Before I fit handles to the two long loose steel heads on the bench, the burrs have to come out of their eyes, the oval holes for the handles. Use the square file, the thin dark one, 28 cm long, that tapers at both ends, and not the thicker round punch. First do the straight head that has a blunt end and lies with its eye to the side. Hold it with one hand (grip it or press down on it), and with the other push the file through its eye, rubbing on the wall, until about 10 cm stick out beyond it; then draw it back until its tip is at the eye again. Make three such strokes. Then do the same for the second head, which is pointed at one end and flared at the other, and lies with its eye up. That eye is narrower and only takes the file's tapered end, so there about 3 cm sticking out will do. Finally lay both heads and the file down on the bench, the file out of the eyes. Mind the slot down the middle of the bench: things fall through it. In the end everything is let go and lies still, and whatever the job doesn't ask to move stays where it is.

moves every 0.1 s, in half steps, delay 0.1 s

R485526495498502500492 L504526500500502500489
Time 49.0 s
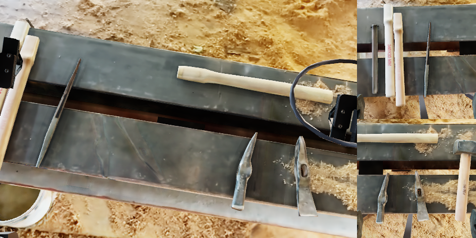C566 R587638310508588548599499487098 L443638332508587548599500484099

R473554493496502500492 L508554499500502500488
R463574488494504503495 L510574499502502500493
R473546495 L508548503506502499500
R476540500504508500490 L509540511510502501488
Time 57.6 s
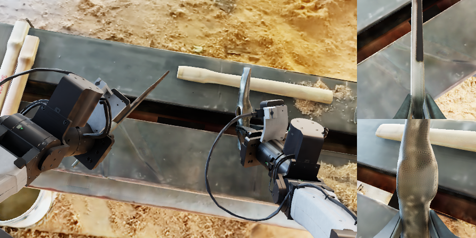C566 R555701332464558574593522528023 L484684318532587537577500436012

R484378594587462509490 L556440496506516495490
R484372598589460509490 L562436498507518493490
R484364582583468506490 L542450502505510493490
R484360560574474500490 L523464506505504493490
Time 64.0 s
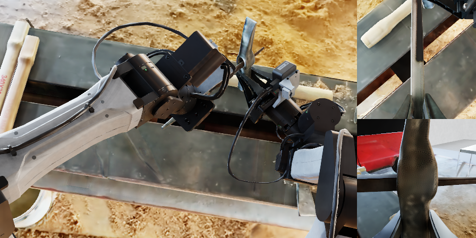C566 R553681355435501576576502564023 L527672332537586534567501426012

L552498537
L550500535
L543500530498506498490
L539500526498506498490
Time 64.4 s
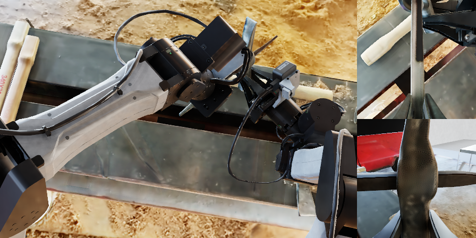C566 R553681355436501576576502564023 L535671339537586535568501426012

L530502519498506498490
L517502506498506498490
L510500499498506498490
L486500479498506498490
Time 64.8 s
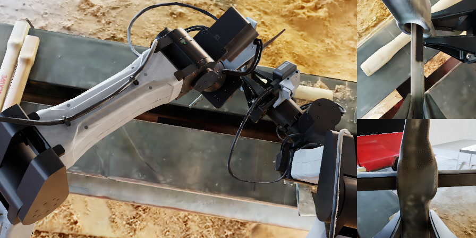C566 R553681355436501577577502564023 L539671343537586535568501426012

L466500463498506498490
L444500443498506498490
L433490431498506496490
R502494500 L444488441500506496490
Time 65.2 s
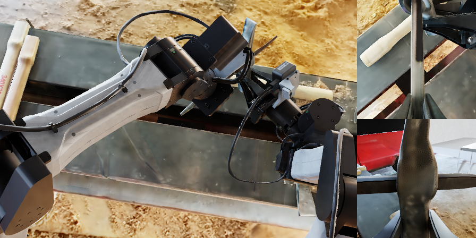C566 R553682355435502576576503565023 L532673337536587534568501426012

R502492500 L448488445502506496490
R500492500 L450490445503506494490
R500494500 L457492454503504494490
R500494500 L461488456502504496490
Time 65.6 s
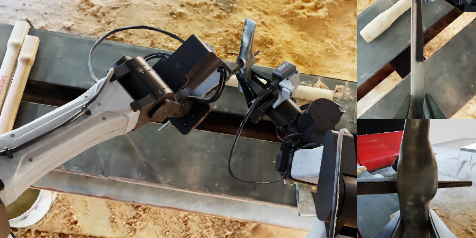C566 R553681355435501576576502565023 L524673329536587533567501426012

R500496500 L466490461502504496490
L468496467
L471498473
L484496486
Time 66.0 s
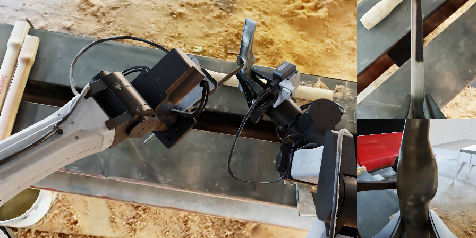C566 R553681355435501576576502565023 L518671324537587534567500426012

L491498491
L515500509
L535500525
L557500544
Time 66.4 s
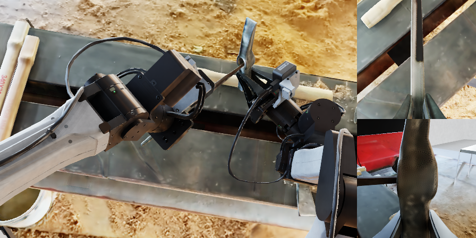C566 R553681355435501576576501565023 L518671324537586534567500426012

L568502557
L555500547
L555498545
L557496546500506496490
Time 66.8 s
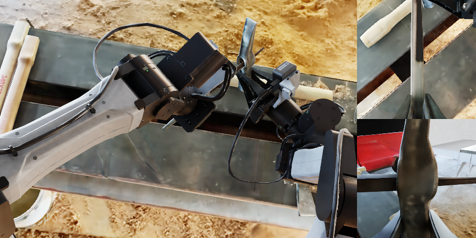C566 R553681355435501576576501565023 L528672332537586534568501426012

L550498539500506496490
L548502537500506498490
L543502532498506498490
L539498528500506498490
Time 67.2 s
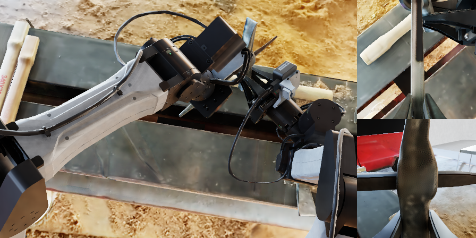C566 R553681355435501576576501565023 L535671339537586535568501426012

L530500521500506498490
L515502507498506498490
L510500501498506498490
L486500481498506498490
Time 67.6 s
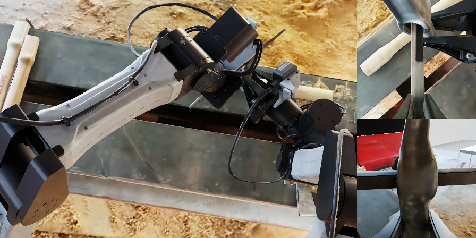C566 R553681355436501576576501564023 L539671343537586535568501427012

L466500463498506498490
L444500445498506498490
L431490433498506498490
R500494500 L442488442500506496490
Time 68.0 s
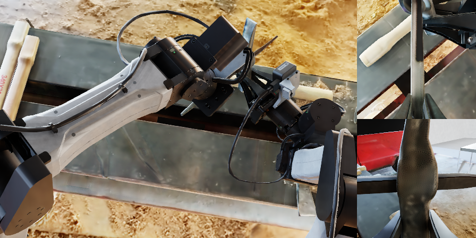C566 R553681355435502576576502565023 L534673338536587534568501426012

R500494500 L446488445502506496490
R500494500 L448490447503506494490
R500494500 L459490456503506494490
R500494500 L461488458504506496490
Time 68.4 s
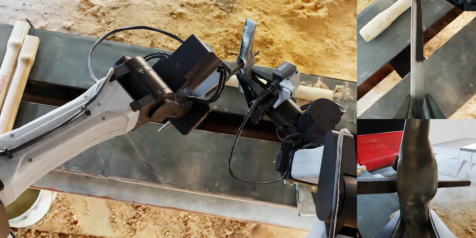C566 R553681355435501576576502565023 L522673328536587533567500426012

R500496500 L466488463504504496490
L468496467504504496490
L473496475
L485494488
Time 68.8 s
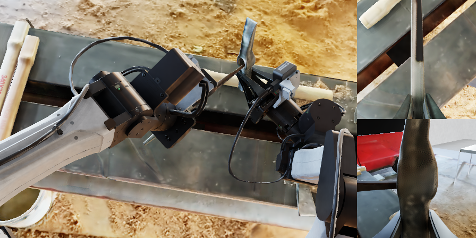C566 R553681355435501576576502565023 L518672323537587533567500426012

L495494494
L520496514
L539496530
L561496550
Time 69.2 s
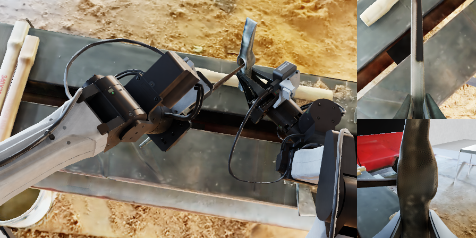C566 R553681355435501576576502565023 L518671323537587533567500426012

L573498561
L557498548
L555496549
L559496550
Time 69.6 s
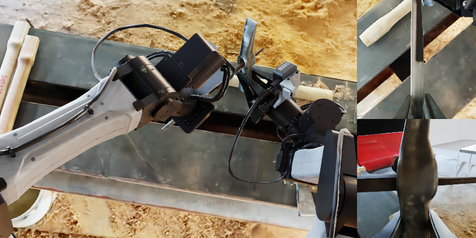C566 R553681355436501577577501564023 L527672331537586534567500426012

L553496545
L550500539500506498490
L543500532498506500490
L537498528498506498490
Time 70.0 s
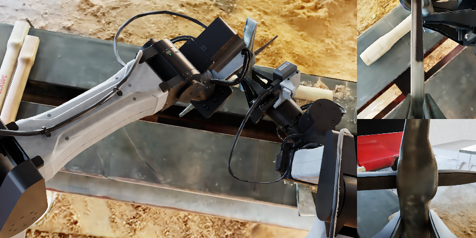C566 R553681355436501577577501564023 L536672339537586535568501426012

L530500519498506498490
L515502505498506498490
L508502501498506498490
L486502481498506498490
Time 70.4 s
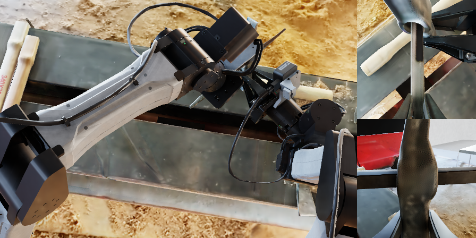C566 R553681355436501577577501564023 L539671343537586535568501427012

L466500463498506498490
L444500445498506498490
L431490433500506498490
R500494500 L442488442500506496490
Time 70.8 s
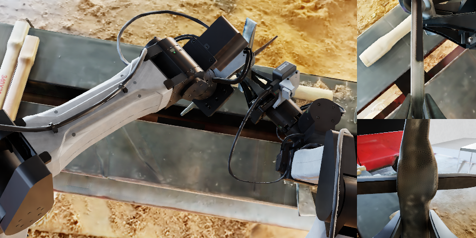C566 R553681355435502576576503564023 L534673338536587534568501426012

R502494500 L448488445502506496490
R502494500 L450490447501506494490
R502494500 L459490454504506496490
R502496500 L461488458504506496490
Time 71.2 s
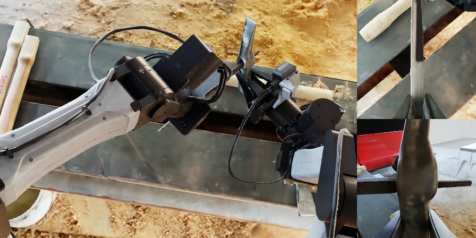C566 R553681355435502576576502565023 L524673329536587533567500426012

L464490461504504496490
L466496467
L471496477
L487494487502504496490
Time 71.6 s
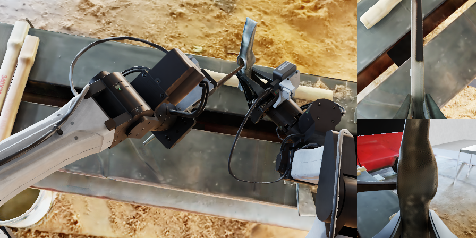C566 R553681355435501576576501565023 L518672323537587533567500426012

L491498491
L481500496
L470500499
L465496494
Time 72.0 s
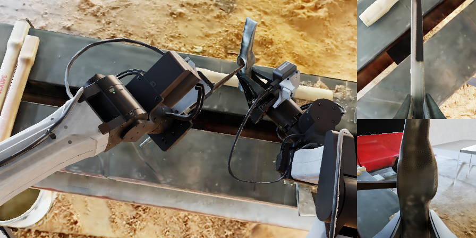C566 R553681355435501576576501565023 L517672322537587533566500425012

L467494489
L472496485
L476498484
L476502486
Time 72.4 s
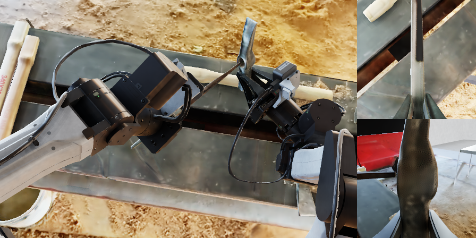C566 R553681355435501576576501565023 L513671321538586534566500425012

L474502487
L474504487
L476502486
L483502490
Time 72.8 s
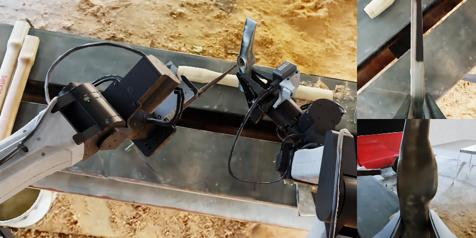C566 R553681355435501576576501565023 L510670320539586534566500425012

L487504491
L489506493
L489506493
L489506495
L489506493
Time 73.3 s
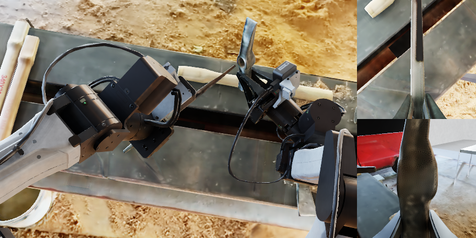C566 R553681355435501576576501565023 L510670319539586534566500425012

L491504495
L496500498
hold
hold
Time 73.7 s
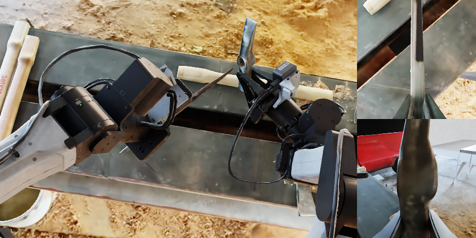C566 R553681355435501576576501565023 L509671318539586533565500424012

hold
hold
R500510482485508495490 L479502490502502498490
R502518462471518493490 L458506478502506498490
R502524445459524490490 L444510488503514494490
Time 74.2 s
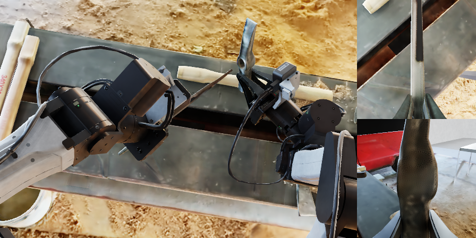C566 R553681353437504577578504563023 L507672318539586533565499424012

R502526443457528488490 L446512504505522487490
R504542445450530487490 L456522527506534483490
R508560441444532488490 L466530540506544481490
R510570439440532488490 L477528549510554477490
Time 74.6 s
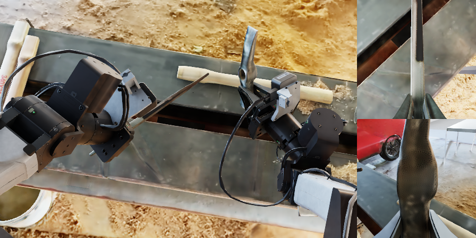C566 R553680344448519583586509551023 L494675319544584531561497421012

R512570436438532488490 L485528552511560473490
R511568433438532486490 L487532550511564473490
R511566429438532488490 L489532545511566471490
R510564425438534488490 L486528544511566469490
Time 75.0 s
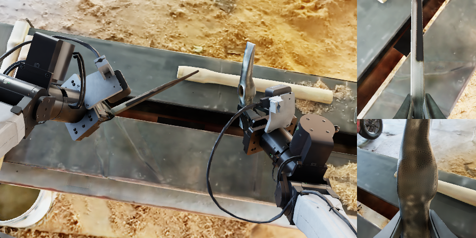C566 R553685334465545582593514533023 L484683330558579520541493409012

R512562424438534488490 L487516548513566467490
R515556426440536488490 L485510546512564465490
R517544430442536488490 L484514538510564463490
R517530434447536489490 L481518530506562463490
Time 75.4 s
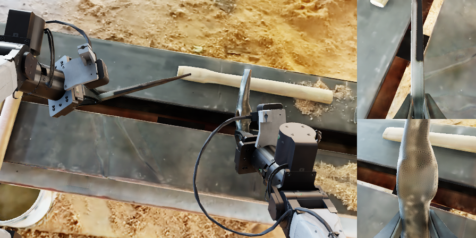C566 R553693323477566572597515517023 L478688341568572511519497402012

R518522436451536489490 L478520522502560464490
R517522432450538487490 L494508499497544468490
R517524428448538487490 L509492475491528473490
R519526428450538485490 L522480458486516477490
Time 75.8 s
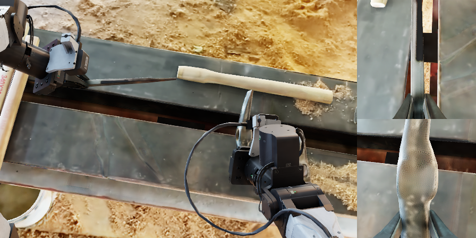C566 R553696314490582556599512500023 L471694350575567498494504400012

R521530428450538485490 L524478463484508480490
R520544436454532485490 L523480471482504482490
R520550444460526486490 L522482476482502484490
R520542458471520487490 L520484478482500486490
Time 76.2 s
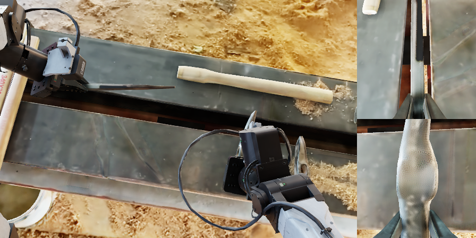C566 R553701306500592540598507484023 L472693348577564495489505401012

R517536470481514490490 L516492480483500488490
R516534476485510489490 L510498483485500491490
R516538476487506491490 L505500489490500497490
R516538478487504489490 L502500496
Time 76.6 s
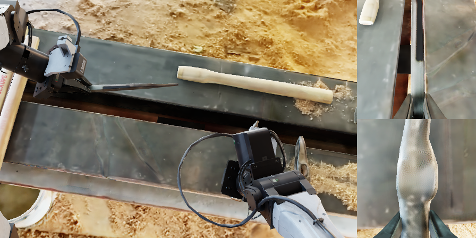C566 R554705303503594534597505478023 L474692346580559491489500401012

R514536480489504491490
R512532483489504491490
R512532483489504491490
R514530482489504491490
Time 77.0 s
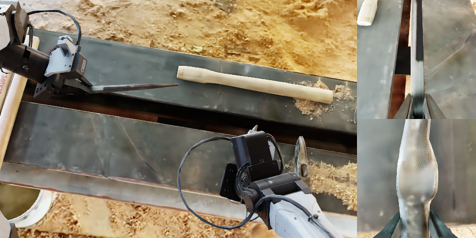C566 R554708303503594533597505477023 L474691346580559490489498401012

R514526482489502491490
R514520480489502489490
R514516480489502489490
R514516480489502489490
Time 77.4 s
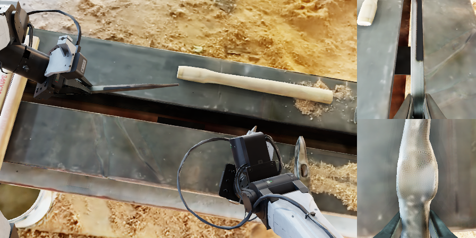C566 R554710303503594533597505477023 L474691346580559490489498401012

R514516478489502491490
R516516478487502491490
R514514478489502491490
R512512481489502493490
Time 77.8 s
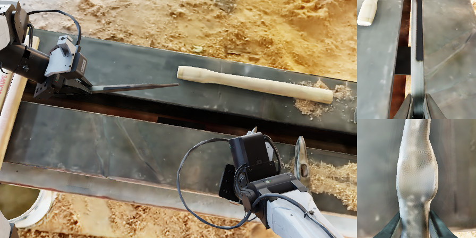C566 R554711303505595532597503476023 L474691346580559490489498401012

R509506487493500495490
R505504491
R502502496
hold
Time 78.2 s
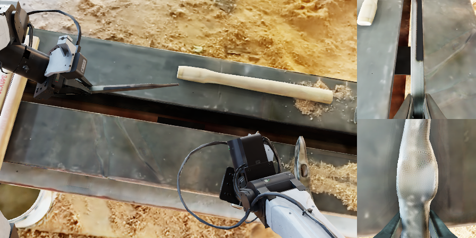C566 R555712301508595529597500476023 L474691346580559490489498401012

hold
hold
R500500500500500500525
R500500500500500500525
R498500500500500500521
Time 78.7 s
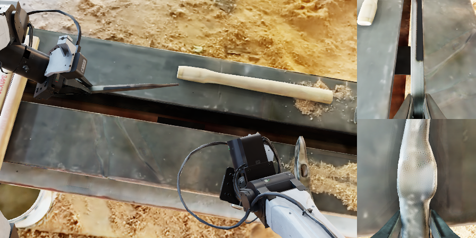C566 R556712301508595529597499476035 L474691346580559490489498401012

R498502496
R497502494
R497502494
R499468494
R501432494
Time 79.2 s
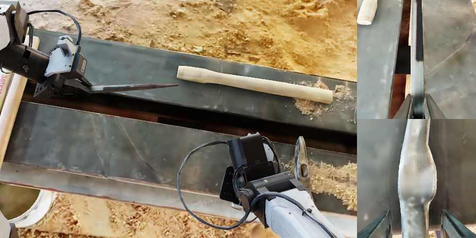C566 R556711301509595530597499476046 L474692346580559490489498401012

R520416498500496502500
R540420500502492502500
R569458487498486500500
R580482480496478498500
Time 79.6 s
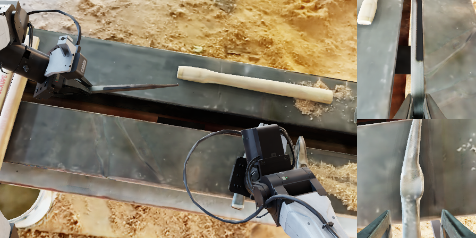C566 R560699303508594534597501475046 L474692346580559490489498401012

R563492486498474500500
R557502490502468500505
R556512492502466502505
R560516494504468502500
